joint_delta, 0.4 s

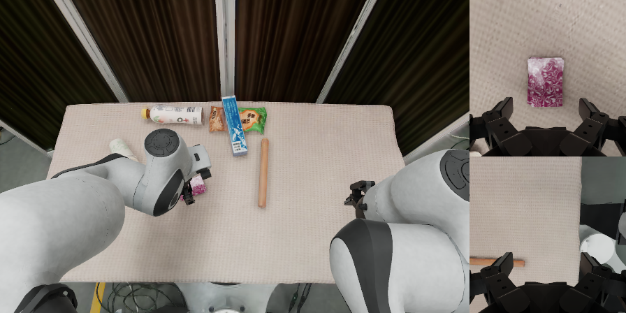R joints 0 -41 1 -153 1 113 45, 331 -242 308, 2 0 -100, -100 -1 -2, 85. L joints 0 11 -10 -144 8 157 3, 469 162 68, 4 1 -100, -91 -42 -4, 85. Camera 214 4 914, 39 1 -92, 6 -100 1

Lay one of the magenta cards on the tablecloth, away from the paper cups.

L493536511515526520477500
